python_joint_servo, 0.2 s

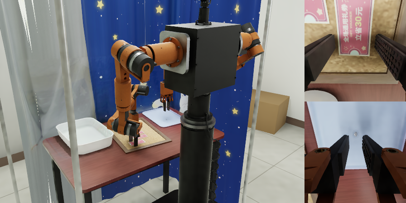R joints 144 -79 -114 -62 28 110 28, 518 -282 88, 0 -1 -100, -20 -98 0, 19. L joints -105 -99 148 -89 -8 103 41, 387 97 14, 1 -1 -100, -98 20 -1, 57. Camera -815 964 804, 72 -60 -34, -64 -77 0
right.servo_j([2.520, -1.371, -1.997, -1.082, 0.484, 1.923, 0.481])
right.gripper.move(0.019)
left.servo_j([-1.825, -1.721, 2.590, -1.546, -0.138, 1.794, 0.721])
left.gripper.move(0.057)

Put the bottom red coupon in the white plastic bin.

right.servo_j([2.514, -1.378, -2.000, -1.082, 0.485, 1.922, 0.482])
right.gripper.move(0.021)
left.servo_j([-1.825, -1.721, 2.591, -1.546, -0.139, 1.795, 0.720])
left.gripper.move(0.050)
